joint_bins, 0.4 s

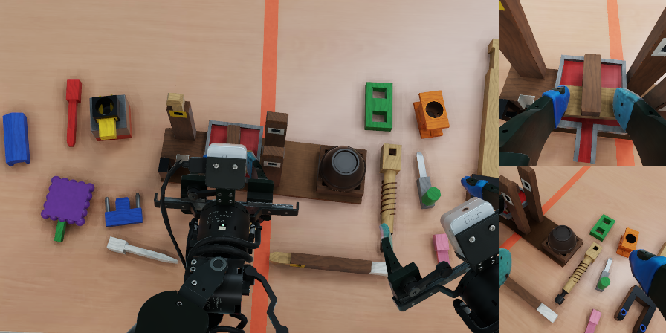R joints -43 30 12 116 16 24 -5, 219 -178 194, 79 40 -47, 50 -86 11, 92. L joints 5 0 33 72 -10 30 2, 304 34 76, 87 -3 -50, -3 -100 -1, 36. Camera 44 4 914, 29 1 -96, 3 -100 0

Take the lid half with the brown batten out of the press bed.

128 128 128 128 128 128 128 255 123 130 126 122 127 128 128 0
